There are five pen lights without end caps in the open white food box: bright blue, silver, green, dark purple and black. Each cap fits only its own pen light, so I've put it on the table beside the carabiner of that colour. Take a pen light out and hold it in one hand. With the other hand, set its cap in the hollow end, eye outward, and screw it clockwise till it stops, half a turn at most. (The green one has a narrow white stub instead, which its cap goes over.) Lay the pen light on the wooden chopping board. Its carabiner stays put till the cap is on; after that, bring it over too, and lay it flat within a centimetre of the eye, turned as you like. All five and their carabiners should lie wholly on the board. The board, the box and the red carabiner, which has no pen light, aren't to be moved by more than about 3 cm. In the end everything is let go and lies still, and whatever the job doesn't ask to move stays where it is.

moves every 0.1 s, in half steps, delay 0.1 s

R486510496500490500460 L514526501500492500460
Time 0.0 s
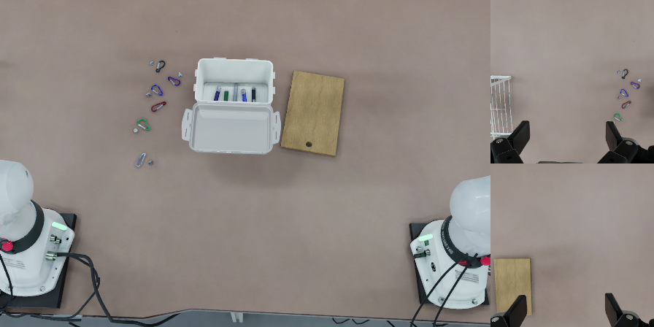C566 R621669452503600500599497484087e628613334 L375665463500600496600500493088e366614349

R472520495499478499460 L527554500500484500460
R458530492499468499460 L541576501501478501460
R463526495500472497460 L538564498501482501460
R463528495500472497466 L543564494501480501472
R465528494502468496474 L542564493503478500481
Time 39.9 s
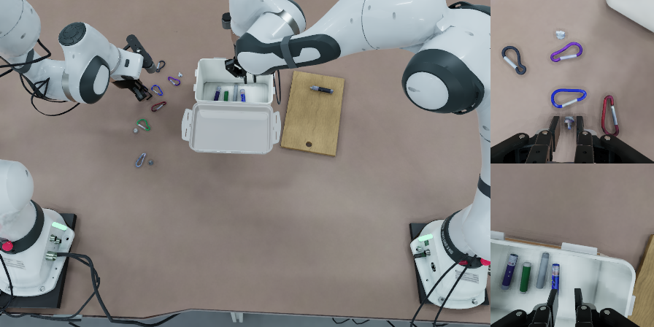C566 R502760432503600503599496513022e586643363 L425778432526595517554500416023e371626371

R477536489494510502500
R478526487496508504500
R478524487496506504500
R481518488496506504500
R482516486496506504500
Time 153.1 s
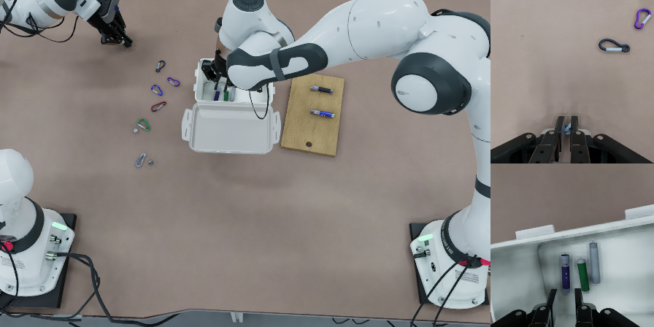C566 R481763429480598504596521482023e583648365 L406778480548588494486501401011e350650390

L502504496
L502504496
L502504496
R494496508 L500506497
R491492516501500504500 L500510497
R487504525502502509500 L499510496
R481518530503502513500 L497510497
R478530530503502516500 L497512497499500501517
R479540524502500514500 L497512497499500501517
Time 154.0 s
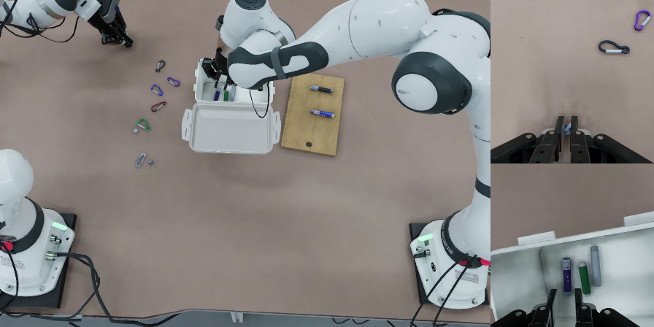C566 R481763431477597505595523481023e583648365 L407778480548588494486501401011e350650391

R482548516502500511500 L497512497499500501517
R481548512501500510500 L497508500500500503509
R500500500500500500500 L500500500500500500500
R500500500
R499492501
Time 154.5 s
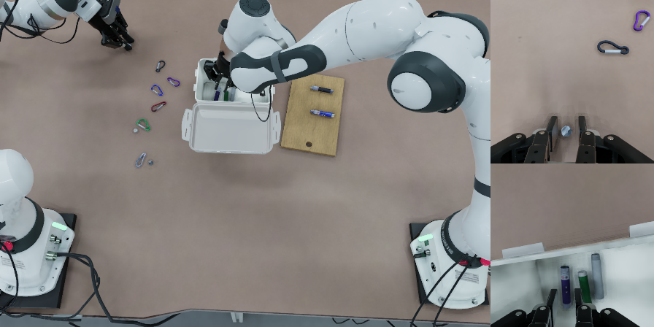C566 R481767432475597505595525480023e583650367 L407778479548587493486500401028e350650391

R499496501
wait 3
R488504505501500504500
R477508510501500510500
R477518510501500510500
R477526510501500510500
R481528509501498510500 L488476505
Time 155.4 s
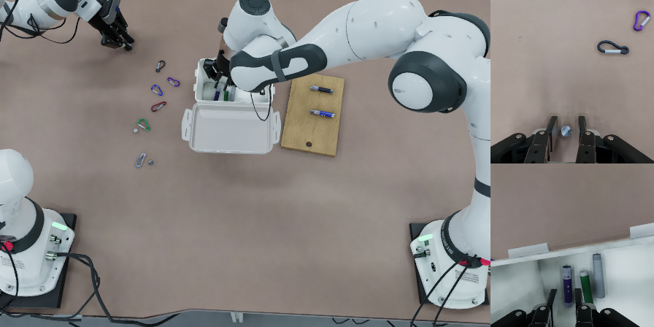C566 R481767432475597506595526480023e583650367 L407778479548587493486500401028e350650391

R481524509501498507500 L480458507
R481518509501498507500 L477454507
R481512509501500507500 L478440509501496504500
R481508509501500507500 L483432505501494507500
R481508509501500507500 L487434501498494507500
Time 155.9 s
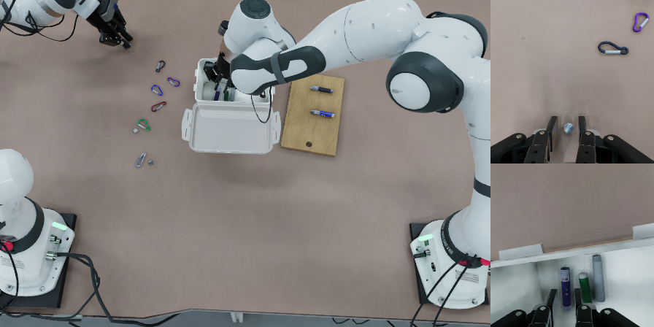C566 R480769432474596506594527481023e583652367 L406775481548588494486501401028e350649390

R483508507500500506500 L489446496493482517500
R486508505 L492462494488470526500
R488504505 L492476491488462535500
R493500504 L489484491489460542500
R496498501 L483484493493460546500
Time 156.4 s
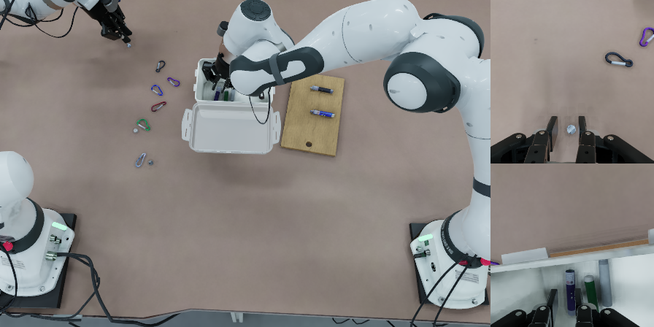C566 R478771433472596506594529481023e582653368 L408772481541591493501492400028e356645389

L478484496496458546500
L472482498499458547500
R503498497 L470482500500456545500
R503500497 L469480501502456544500
R504500499 L470478502506456543500
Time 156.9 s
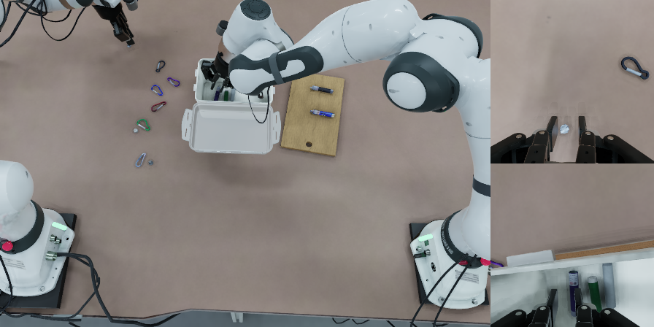C566 R478770434471596506594529481023e582654369 L408773480519598495528489404028e369643387

R504500499 L474480504508460539500
R504500499 L476482506508464536500
R504500499 L476486506508474525500
R504500499 L475490508507484517500
R504500499 L472492511508490512500
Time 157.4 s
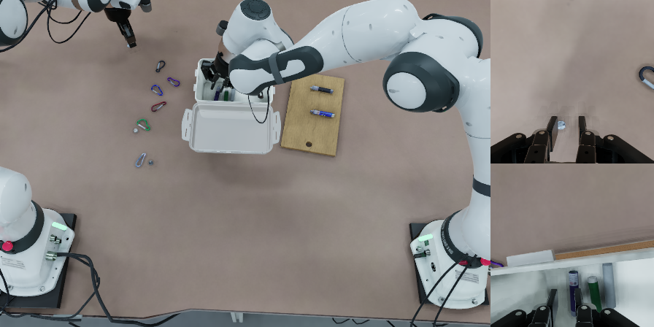C566 R478770434471596506594529481023e582654369 L409775479504600497546495411028e377642386

R504500499 L471496512506494510500
R504500499 L472496511508496509500
R503500497 L478494511508496509500
R503500497 L481490512508496509500
L481486512508496509500
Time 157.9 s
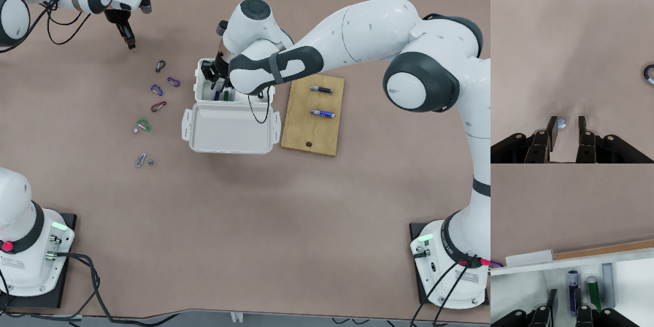C566 R478770434471596506594529481023e582654369 L408776478503600496547495412028e377643386

L482484513508496509500
L482484513508496509500
L485486510507496507500
L488486505504498504500
L493486501
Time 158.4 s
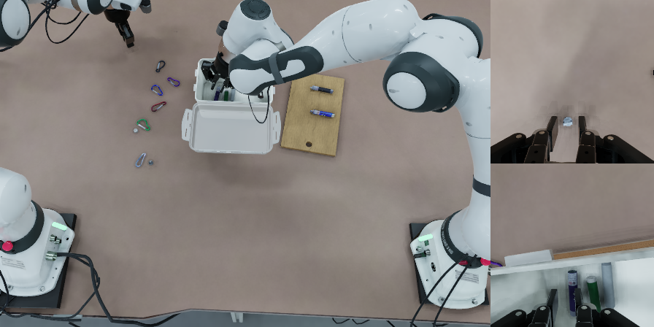C566 R478770433471596506594529481023e582654369 L406776480500600499548499412028e377642386

L495488497
L498492494
L499498493
L499502493
L499502496
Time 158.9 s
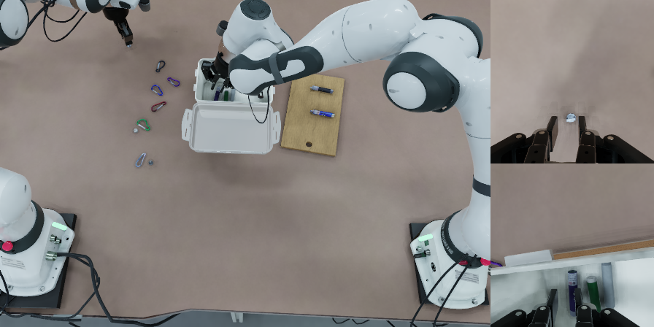C566 R478770433471596506594529481023e582654369 L405774480500600500548500412028e377641385

hold
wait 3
R500508503500498497500 L503504503
R498518504499498496500 L501508504
R497524508499498493500 L502510506
R491522511 L502512506
